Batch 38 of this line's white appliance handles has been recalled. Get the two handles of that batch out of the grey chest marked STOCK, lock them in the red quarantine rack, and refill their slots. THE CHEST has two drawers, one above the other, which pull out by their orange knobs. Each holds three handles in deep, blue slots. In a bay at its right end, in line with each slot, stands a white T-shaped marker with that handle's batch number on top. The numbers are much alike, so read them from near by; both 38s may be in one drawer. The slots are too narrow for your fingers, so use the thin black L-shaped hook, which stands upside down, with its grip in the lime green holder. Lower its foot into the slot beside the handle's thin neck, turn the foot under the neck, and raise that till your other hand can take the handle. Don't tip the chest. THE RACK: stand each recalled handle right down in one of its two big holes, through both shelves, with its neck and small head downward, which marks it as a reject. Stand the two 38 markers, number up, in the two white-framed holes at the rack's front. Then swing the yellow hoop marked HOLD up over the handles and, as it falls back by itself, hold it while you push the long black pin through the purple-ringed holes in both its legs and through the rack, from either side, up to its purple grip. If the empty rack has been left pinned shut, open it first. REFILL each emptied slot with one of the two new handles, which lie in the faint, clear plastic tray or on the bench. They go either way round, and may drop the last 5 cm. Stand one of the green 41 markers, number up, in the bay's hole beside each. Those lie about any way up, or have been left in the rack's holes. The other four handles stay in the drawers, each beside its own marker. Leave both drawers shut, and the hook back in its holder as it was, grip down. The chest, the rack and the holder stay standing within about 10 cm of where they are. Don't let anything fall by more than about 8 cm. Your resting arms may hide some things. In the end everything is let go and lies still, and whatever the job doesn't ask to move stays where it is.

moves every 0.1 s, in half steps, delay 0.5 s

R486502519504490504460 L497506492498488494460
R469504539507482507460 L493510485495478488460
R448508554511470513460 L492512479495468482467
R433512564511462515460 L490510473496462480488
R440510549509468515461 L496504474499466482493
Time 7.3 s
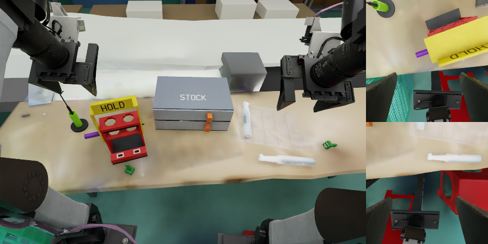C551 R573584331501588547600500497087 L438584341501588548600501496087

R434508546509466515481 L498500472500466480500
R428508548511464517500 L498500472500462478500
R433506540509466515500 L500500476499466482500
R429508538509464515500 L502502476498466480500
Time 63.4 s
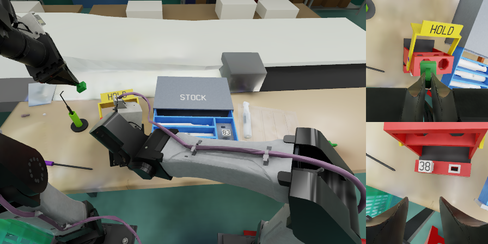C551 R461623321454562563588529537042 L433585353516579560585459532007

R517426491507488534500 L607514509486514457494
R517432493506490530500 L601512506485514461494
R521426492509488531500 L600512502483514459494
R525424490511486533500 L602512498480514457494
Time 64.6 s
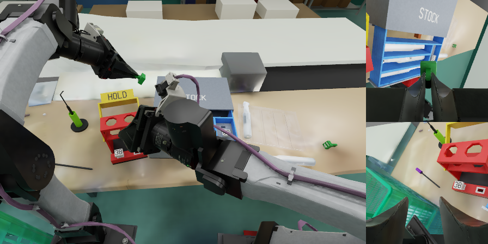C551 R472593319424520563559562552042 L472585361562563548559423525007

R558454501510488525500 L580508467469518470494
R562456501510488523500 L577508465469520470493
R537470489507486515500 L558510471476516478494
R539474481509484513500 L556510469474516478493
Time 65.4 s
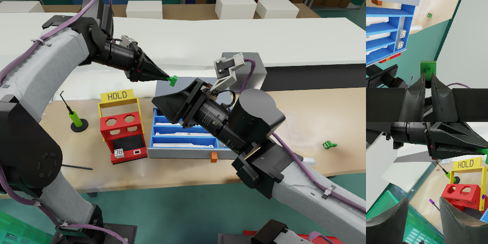C551 R492575328426486566542567561042 L494583356582550528542415532007

R553498463514486499500 L551508462470518480494
R571496462520490498500 L560508455468522479494
R541498462512488497500 L547510460473518484494
R534520473501486494500 L539510463471518486494
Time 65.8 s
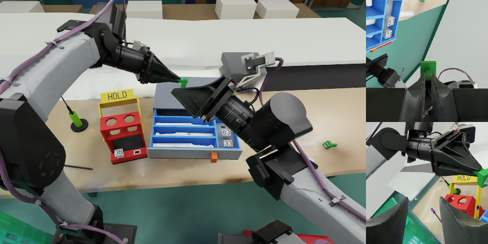C551 R503569329428474564537565567042 L502582352587545518536414536007

R543536488500488494500 L537510465473516486494
R560544497500494494500 L543510462473518486494
R547556508488492495500 L533512467475516490494
R531564515478490496500 L522512474479512494493
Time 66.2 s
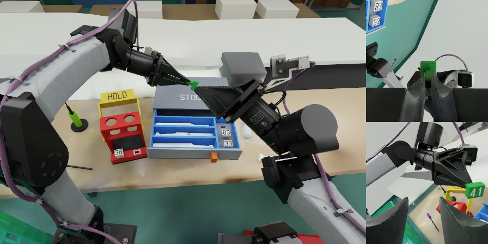C551 R516566327430465562537557574042 L509581348592539507532416543007

R519556514478490498500 L513514483486508495494
R515544509482492500500 L511514483488508495494
R513536507486494501500 L511514483488508497494
R506522500492494501500 L511514483490508497494
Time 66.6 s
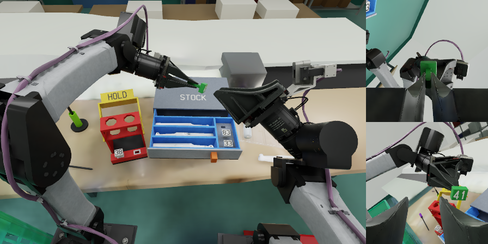C551 R525568328430462561539551577042 L513581345594535500531417546007

R496516502492494501500 L509512487492506497494
R488512501494494499500 L505510492494504499494
R484508503 L504504498
R482506505
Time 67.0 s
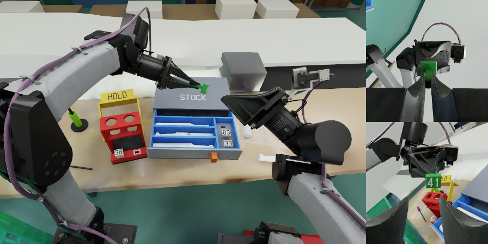C551 R530577333429469564539558571042 L514581344594534497531418549007

R481500508
R483498511
R487492509502502500500
R493488507
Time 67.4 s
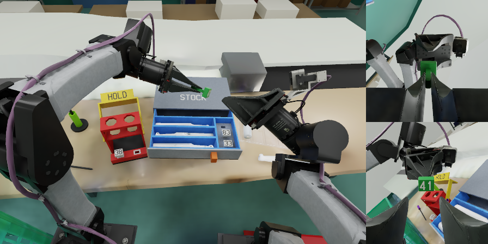C551 R530580334429471565538562569042 L515582342594532494531420551007

R494484502506502500500
R496482498508500499500
R494482499506500500500
R494484499506498500500
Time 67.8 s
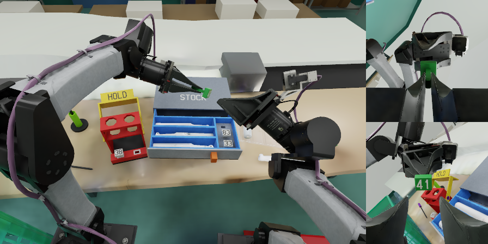C551 R528582335428473564537563568042 L515582342594532493531420551007

R496484498506498500500
R498484498
R498488498
R498494498
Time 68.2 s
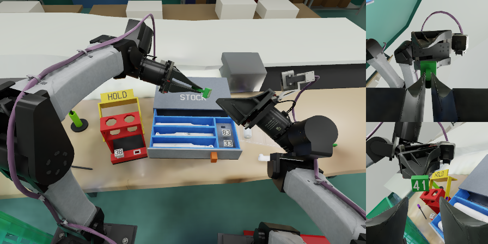C551 R528582336429473565538563568042 L515582342594532493531420551007

R500496498
hold
hold
hold
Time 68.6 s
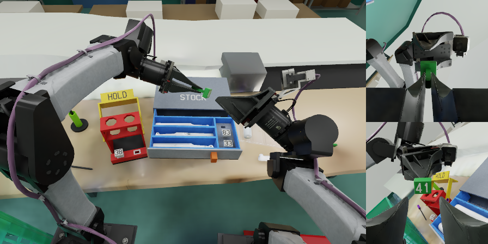C551 R527581336429472564538562569042 L516582342594532493531420551007

hold
R492500505498502500500
R487500509498502502500
R481500514500504504500
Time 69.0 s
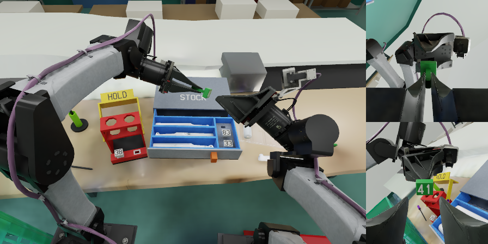C551 R527580336429471564538561570042 L516582342594532493531420551007

R484498519500506504500
R492502519500508502500
R494500519500508502500
R493502517500506502500
R492504519
R490504519
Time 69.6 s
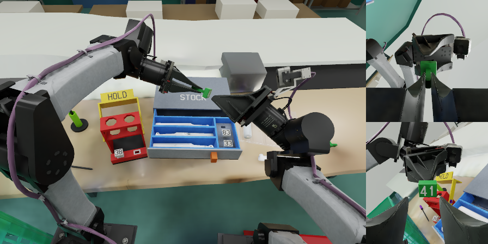C551 R524580336428471563536562570042 L516582342594532493531420551007

R489502517
R491500515
R495504512
R499504510
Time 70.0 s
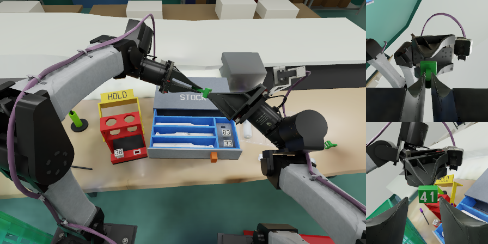C551 R522579337429470564536562569042 L516582342594532493531420551007

R501506510
R501506508
R501508508
R501508508
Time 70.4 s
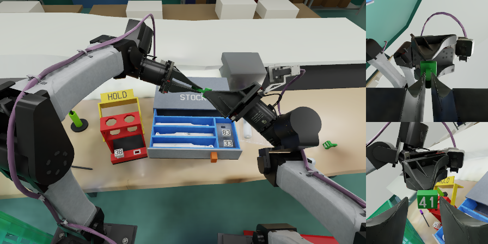C551 R520579339429469564536562570042 L516582342594532493531420551007

R500506506
R500504504
hold
hold
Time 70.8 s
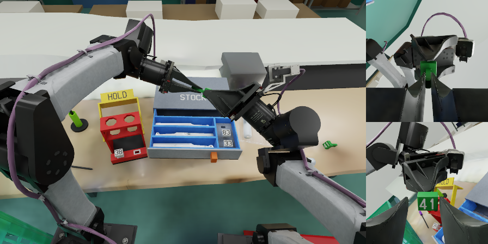C551 R520579339430469564536562570042 L516582342594533494531420551007

hold
hold
R500500500498500500460
R500500500498500500460
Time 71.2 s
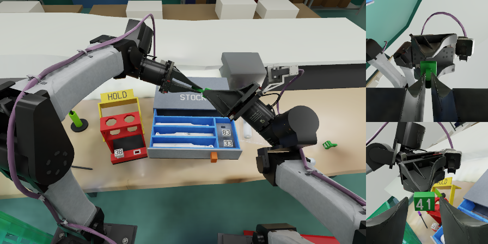C551 R520579340430470565537562569042 L516582342594533494531420551007

R500498498500500500474
R500498498500500500474
R500498498500500500474
L500498498500500500520
L500498498500500500520
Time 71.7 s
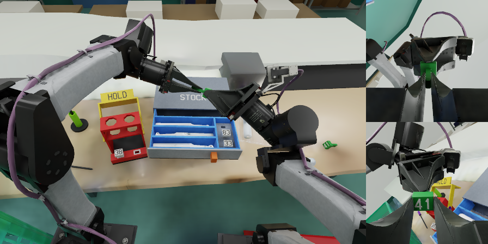C551 R520580340430470565537563568026 L516582342594533494531420551007

L498498498500500500516
R500496498
R500496498
hold
L475484510504500498500
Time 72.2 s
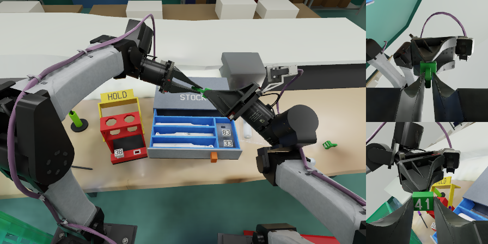C551 R520580340430471566537563568026 L516583342594533494531420552026

L452470522508498497500
L456472524514498495500
R506508503493502491490 L440492525520496502506
R511516509487504483490 L427508516515494513506
R510510505493504483490 L435510517519494512500
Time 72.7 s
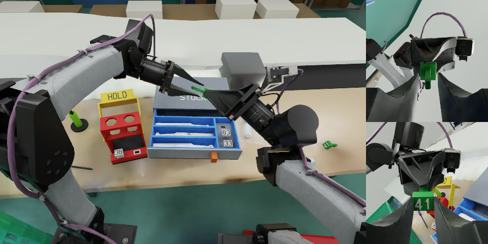C551 R520580340430471566537563568026 L515582342594533493532421552026

R512510505494504474490 L435526519528492522500
R521520510485506467490 L433540510527490532500
R525524514483506461490 L418550509526484542500
R527518516489506459490 L410548505528482546500
